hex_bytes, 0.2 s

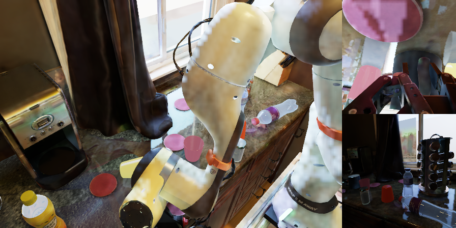R -29 700 444, 12 72 69, -99 13 4, 35. Camera 749, 0 66 75, 100 0 0

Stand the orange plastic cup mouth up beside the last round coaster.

7FC80574D7FE8137EF243
